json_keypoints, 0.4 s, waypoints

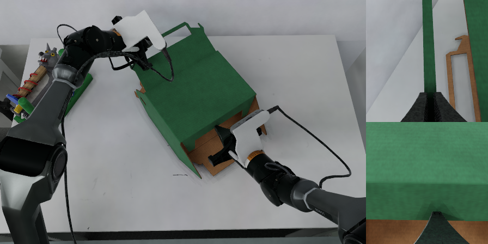R 328 -82 92, 74 51 -43, 57 -82 0, 0. L 540 101 170, 56 -43 -70, -79 -54 -30, 9. Camera 4 -3 850, 42 1 -91, 0 -100 -1
{"right": {"points": [239.0, -143.0, 143.5, 322.7, -73.3, 92.0, 334.0, -89.8, 92.0]}, "left": {"points": [472.7, 152.9, 254.7, 528.7, 93.0, 165.9, 551.5, 108.6, 174.4]}}

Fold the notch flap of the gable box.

{"right": {"points": [229.0, -150.2, 148.6, 314.8, -79.2, 102.9, 326.2, -95.7, 103.1]}, "left": {"points": [471.8, 150.9, 254.5, 530.3, 93.4, 166.3, 546.1, 104.2, 172.1]}}
